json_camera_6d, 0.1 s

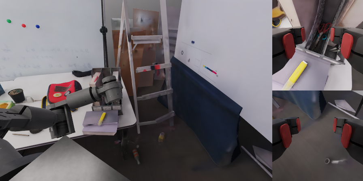R 681 648 797, 40 16 90, 85 30 -43, 106. L -233 48 1003, -25 21 95, 92 -26 30, 87. Base. Head 31 35. Camera 774, 0 -82 -57
{"right": {"position": [0.681, 0.648, 0.797], "rotation": [0.337, -0.941, 0.011, 0.851, 0.299, -0.432], "gripper": 0.106}, "left": {"position": [-0.233, 0.048, 1.003], "rotation": [-0.312, -0.941, 0.128, 0.917, -0.263, 0.300], "gripper": 0.087}, "base": [0.000, 0.000, 0.000], "head": [0.542, 0.617]}

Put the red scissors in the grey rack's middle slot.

{"right": {"position": [0.681, 0.648, 0.797], "rotation": [0.337, -0.941, 0.012, 0.851, 0.299, -0.432], "gripper": 0.106}, "left": {"position": [-0.233, 0.049, 1.000], "rotation": [-0.312, -0.941, 0.127, 0.917, -0.263, 0.300], "gripper": 0.096}, "base": [0.000, 0.000, 0.000], "head": [0.540, 0.618]}
